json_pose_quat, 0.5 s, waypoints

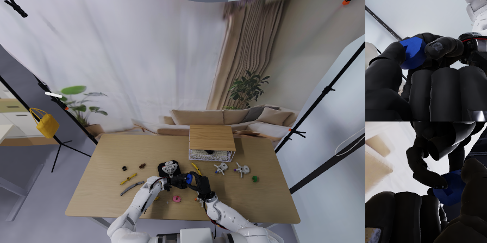R 381 -24 248, 23 97 10, -78 25 -57, 53, tips -13 -111 213, 1 -177 208, -20 -127 106, -7 -125 94, 13 -116 90. L 379 -13 255, -13 -52 85, 9 -86 -51, 18, tips -13 138 205, 4 160 197, -19 130 105, -5 128 94, 12 123 87. Camera -52 61 1270, 67 -4 -74, -5 -100 1
{"right": {"position": [0.381, -0.024, 0.248], "rotation": [0.696, -0.553, 0.377, 0.262], "gripper": 0.053, "thumb": [-0.013, -0.111, 0.213], "index": [0.001, -0.177, 0.208], "middle": [-0.020, -0.127, 0.106], "ring": [-0.007, -0.125, 0.094], "little": [0.013, -0.116, 0.090]}, "left": {"position": [0.379, -0.013, 0.255], "rotation": [0.027, 0.074, 0.266, -0.961], "gripper": 0.018, "thumb": [-0.013, 0.138, 0.205], "index": [0.004, 0.160, 0.197], "middle": [-0.019, 0.130, 0.105], "ring": [-0.005, 0.128, 0.094], "little": [0.012, 0.123, 0.087]}}

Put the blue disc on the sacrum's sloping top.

{"right": {"position": [0.385, -0.025, 0.243], "rotation": [0.693, -0.555, 0.377, 0.261], "gripper": 0.067, "thumb": [-0.017, -0.108, 0.213], "index": [-0.002, -0.182, 0.209]}, "left": {"position": [0.379, -0.013, 0.256], "rotation": [0.028, 0.077, 0.264, -0.961], "gripper": 0.007, "index": [0.004, 0.161, 0.198]}}
